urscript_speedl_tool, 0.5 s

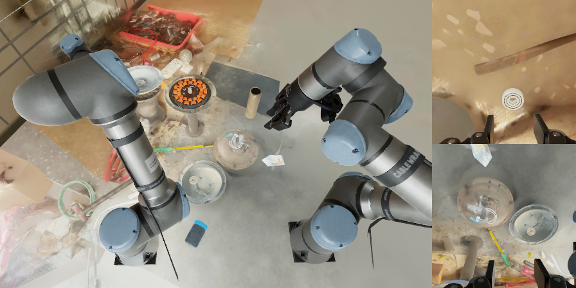R 164 610 455, -39 91 10, -25 0 -97, 45. L -432 899 806, 21 97 12, -54 2 84, 45. Camera 973, 1 85 52, 100 -1 0

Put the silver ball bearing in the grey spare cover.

speedl(in_tool([0.000, 0.000, 0.000, 0.00, 0.00, 0.00]), a=5) # right
rq_move(124) # right
speedl(in_tool([0.002, 0.002, 0.063, 0.00, 0.00, 0.00]), a=5) # left
rq_move(123) # left
